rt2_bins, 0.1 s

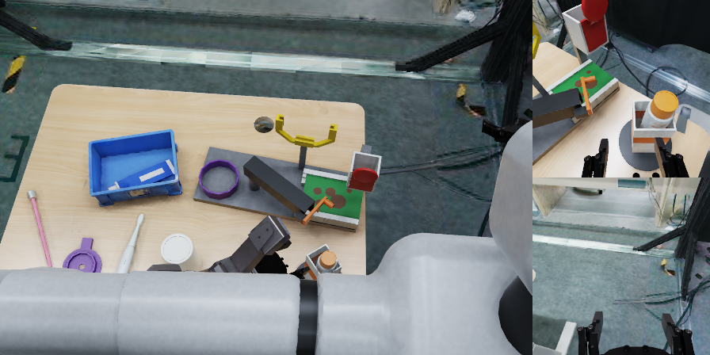R 574 -225 144, 81 14 -57, 15 -99 -2, 70. L 232 206 146, 51 -66 -55, -80 -60 0, 54. Camera -147 225 1115, 49 4 -87, 8 -100 0

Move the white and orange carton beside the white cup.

0 128 128 128 128 128 128 0 124 127 127 124 126 127 0
